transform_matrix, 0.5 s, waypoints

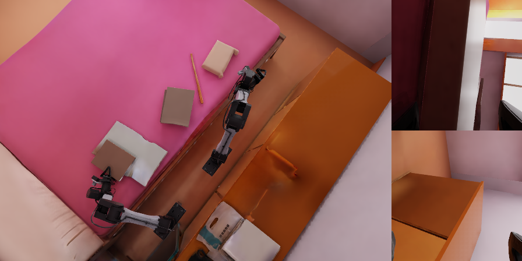R 103 -801 436, -21 -88 -44, -10 -42 90, 98. L 512 257 244, 54 -80 -28, 17 -22 96, 67. Camera 56 -87 1728, 12 -15 -98, -79 -62 0
right matrix: 0.972 -0.100 -0.212 0.103 -0.234 -0.424 -0.875 -0.801 -0.003 0.900 -0.435 0.436; gripper: 0.098
left matrix: 0.826 0.167 0.538 0.512 0.563 -0.219 -0.797 0.257 -0.015 0.961 -0.275 0.244; gripper: 0.067

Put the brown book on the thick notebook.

right matrix: 0.970 -0.106 -0.218 0.103 -0.242 -0.426 -0.872 -0.801 -0.001 0.899 -0.439 0.437
left matrix: 0.810 0.187 0.556 0.514 0.587 -0.234 -0.775 0.258 -0.015 0.954 -0.299 0.240
